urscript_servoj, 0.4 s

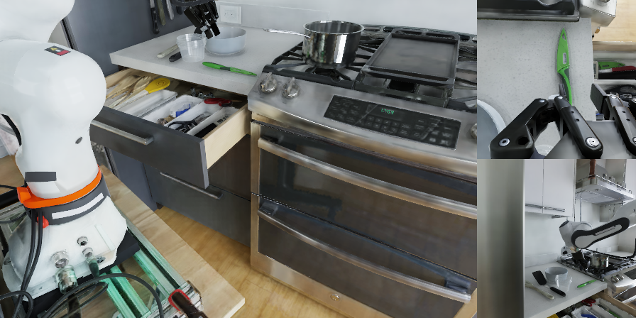R joints 25 29 16 -82 -35 95 -58, 586 292 120, 15 -47 -87, -96 -29 0, 39. Camera -61 -520 369, 55 59 -59, 73 -69 -2
servoj([0.4322, 0.5121, 0.2832, -1.4306, -0.6081, 1.6572, -1.0135])
rq_move(147)

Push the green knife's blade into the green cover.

servoj([0.4317, 0.5057, 0.2831, -1.4419, -0.6091, 1.6608, -1.0112])
rq_move(149)
